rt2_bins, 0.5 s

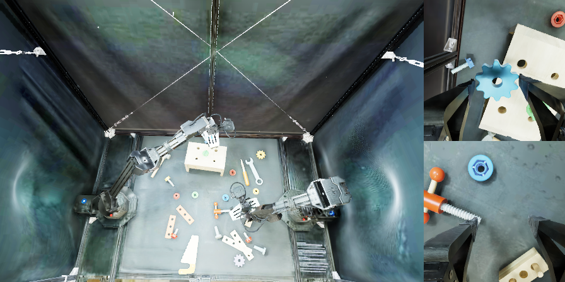R 8 -150 40, 34 22 -91, 48 -88 -4, 59. L 313 -16 185, 12 -20 -97, -97 -24 -7, 52. Camera -209 10 1240, 44 -2 -90, 1 -100 3

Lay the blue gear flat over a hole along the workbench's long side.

0 128 128 128 128 128 128 0 112 121 118 131 137 153 89
